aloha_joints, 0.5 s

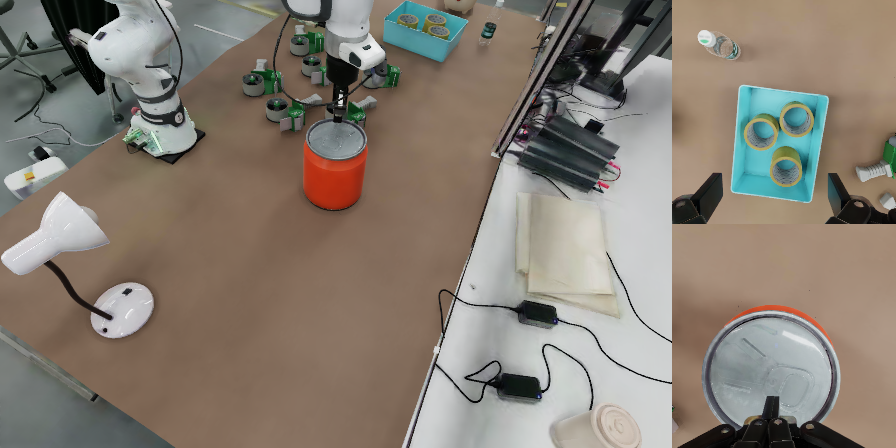R joints 5 2 3 -116 0 117 -18, 550 -453 279, 0 0 -100, 43 -90 0, 0. L joints 9 10 -7 -80 2 89 -1, 599 562 452, -1 0 -100, 6 -100 -1, 88. Camera 850 -1141 863, -22 54 -81, 89 45 6
[0.149, 0.168, -0.123, -1.396, 0.037, 1.546, -0.012, 1.00, 0.086, 0.038, 0.045, -2.019, -0.001, 2.042, -0.311, 0.00]

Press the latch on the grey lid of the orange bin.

[0.149, 0.168, -0.123, -1.396, 0.037, 1.546, -0.012, 1.00, 0.091, 0.049, 0.052, -2.044, -0.001, 2.081, -0.338, 0.00]
